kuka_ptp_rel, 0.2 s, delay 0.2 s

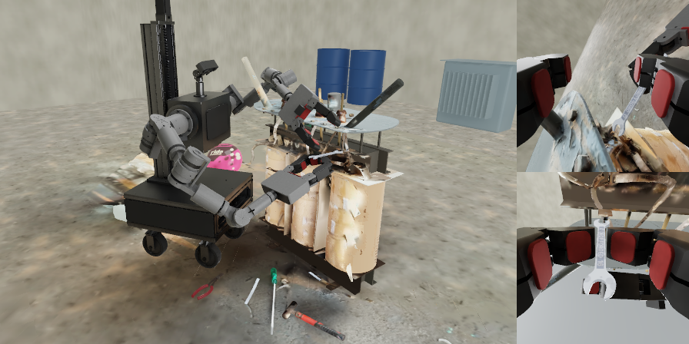R joints -27 54 -12 -55 -129 64 28, 675 -189 698, 52 78 34, -83 56 -3, 2. L joints -39 100 30 -55 64 -19 -149, 672 -206 803, 67 -66 -33, -55 -14 -83, 106. Camera 945 -1737 1199, -32 88 -34, 94 34 0

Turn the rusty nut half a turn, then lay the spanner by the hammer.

R: GRIP(0.0)
L: PTP_REL {A1 -0.42, A2 -0.11, A3 1.10, A4 -0.69, A5 -1.02, A6 1.00, A7 0.14}
